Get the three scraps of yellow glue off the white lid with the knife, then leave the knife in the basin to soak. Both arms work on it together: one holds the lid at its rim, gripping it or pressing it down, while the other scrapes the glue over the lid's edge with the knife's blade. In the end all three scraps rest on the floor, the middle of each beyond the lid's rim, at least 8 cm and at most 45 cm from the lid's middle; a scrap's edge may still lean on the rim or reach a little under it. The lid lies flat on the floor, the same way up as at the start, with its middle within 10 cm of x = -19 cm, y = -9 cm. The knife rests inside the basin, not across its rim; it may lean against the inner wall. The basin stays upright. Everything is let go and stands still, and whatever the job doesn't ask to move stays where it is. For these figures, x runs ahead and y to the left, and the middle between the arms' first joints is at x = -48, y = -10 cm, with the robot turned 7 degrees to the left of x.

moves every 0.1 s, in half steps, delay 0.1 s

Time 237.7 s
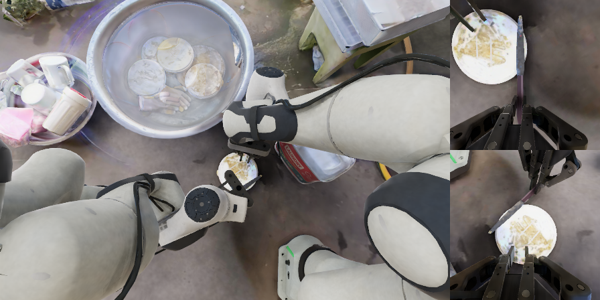C579 R518709282488587453403500524024e561557249 L498708245512599497556491418015e438546240

R513516509
R507504504
R500492500
R507492504
R513492509
R517492509e520496496
R517494509e522498497
R516498510
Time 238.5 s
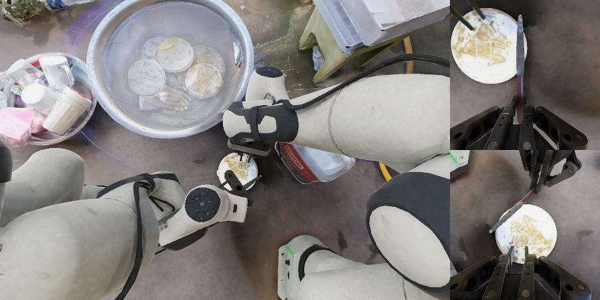C579 R518708283488587453403500524024e562557249 L498708245511599497556491418015e438546240

R513502502
R507506496
R505508494
R503510495
R503512495e516508512
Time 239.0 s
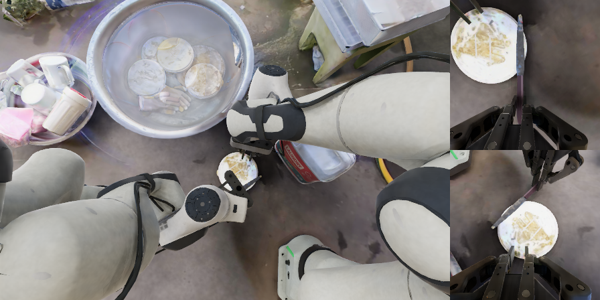C579 R519709284488588454403499524024e564557249 L498708245511599496556491418015e438546240

R503516495e519510515
R503516495
R503516495
R503514495
R503514495
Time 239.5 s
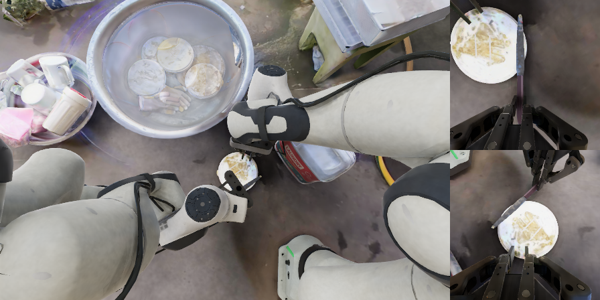C579 R519709284488588454403500524024e566557250 L498709245511599496556491417015e438546240

R503514495
R503514495
R503514495
R503514495
R503514495
R503514495
R503514495
R503514495
R503514495
R503514495
R503514495
R503514495
R503514495 L502500499500490500490
R503514495 L502500499498478501490
R503514495 L501500498496462501490
R503514495 L501500496496450501490
R503514495 L501500496494438502490
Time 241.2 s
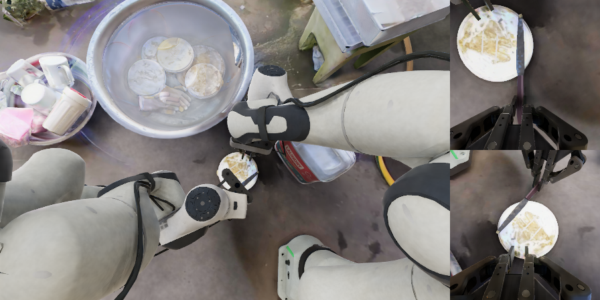C579 R519709284488588454403500524024e566557250 L498708246511599497566490426015e438546240

R503514495 L503500495492430502490
R503514495 L503500497490424501490
R502514493 L504500499490420501490
R502514493 L502502499490418503490
R504514493 L502502499490418503490
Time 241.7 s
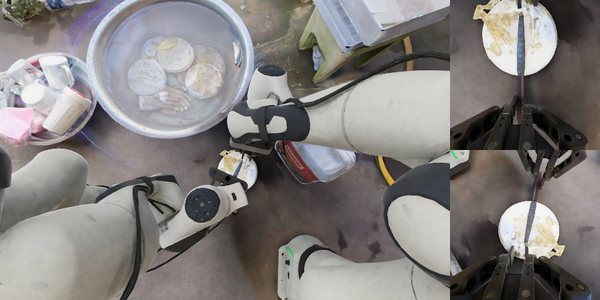C579 R519709285488588455403500524024e566557250 L498708245512599497592488463015e438546239

R504514493 L502502499490418503490
R504514493 L503504497489420504490
R504514493 L505504494489420504490
R504514493 L505504494488420502490
R504514493 L505504494492442502490
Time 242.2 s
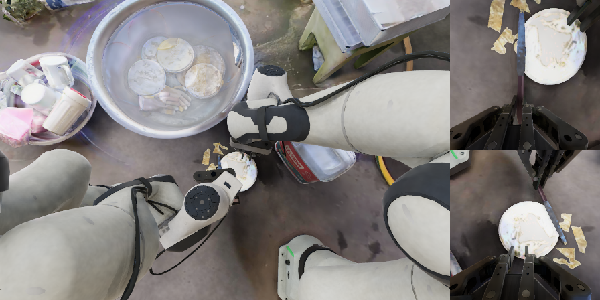C579 R519709285489588455403500524024e566557250 L498708246512599498598489515015e438546238

R504514493 L504504493496468501490
R504514493 L511498482498484501490
R504514493 L514490471498492501490
R504514493 L518478463
R504514493 L519468459
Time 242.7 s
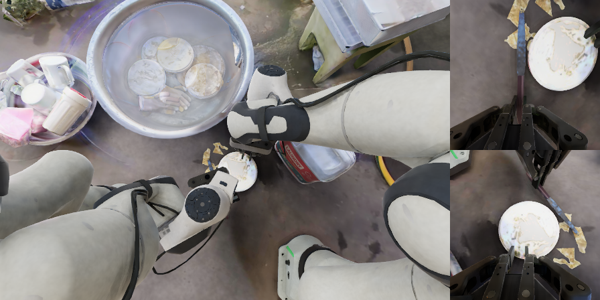C579 R519709285489588455403500524024e566557250 L498708245511599498594490534015e438546237

R504514493 L517450459
R504514493 L510436459
R504514493 L501444468493500498490
R504514493 L491458478493500498490
R504514493 L486474483493500498490
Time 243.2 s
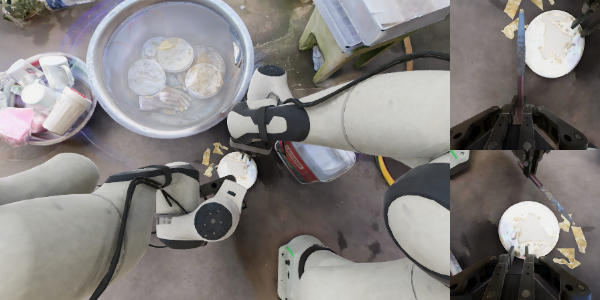C579 R519709285489588455403500524024e566557250 L503701239511599500593490534015e432544241

R504514493 L485486486
R504514493 L488490489
R504514493 L491492490
R504514493 L493490490
R504514493 L493490490
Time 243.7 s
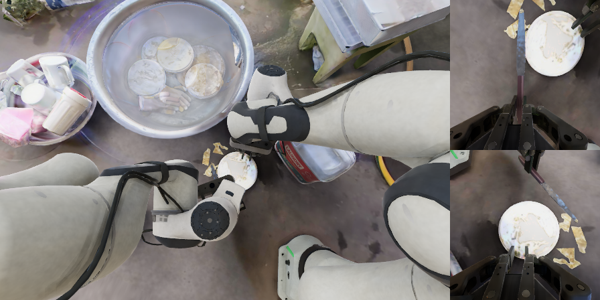C579 R519709285489588455403500524024e566557250 L502700239511599499593490534015e429543243

R504514493 L493490490
R504514493 L495490489
R504514493 L495490489
R504514493 L495490491
R504514493 L495490491
R504514493 L495490491
R504514493 L495492491
R504514493 L495492491
R504514493 L496492493
R504514493 L496492493
R504514493 L496492493
R504514493 L496492493
R504514493 L496492493
R504514493 L496492493
R504514493 L496494495
R504514493 L497496497
R504514493
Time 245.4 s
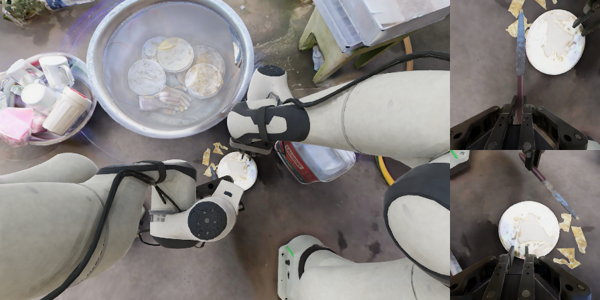C579 R519709285489588455403500524024e566557250 L501699238512599498593490535015e427542244

R504514493
R504514493
R504514493
R504506493 L496470501501500504490
R504496493 L495440504
R504486493 L495410510500496506490
R504486493 L502416514
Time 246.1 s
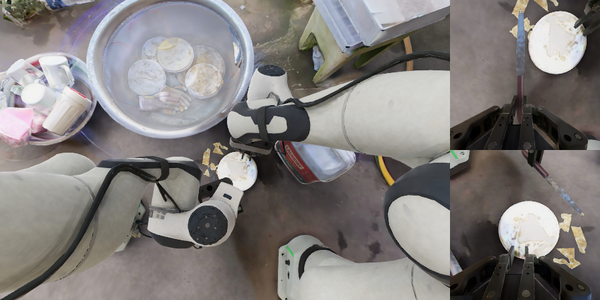C579 R519709285489588455403500524024e566557250 L499696237509600499594492534015e423542247

R503476497 L500408519499496502490
R506464500e513484479 L496410522
R507456502e513480473 L493410525503498503490
R511446509 L488410537505496503490
R517440514 L484412551505496503490
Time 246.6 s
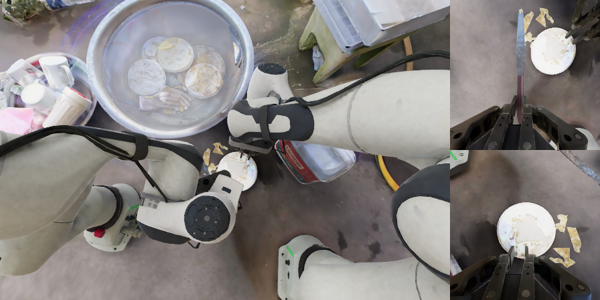C579 R518707285487588455403498524024e568557250 L496681240505600496594497535015e403542258

R519440513 L483424553504496501490
R518448505500498494500 L478434565
R518458497500496494500 L472444573504500501490
R515466489500496494500 L468452581
R515470487498496494500e504482474 L464460586502504501490
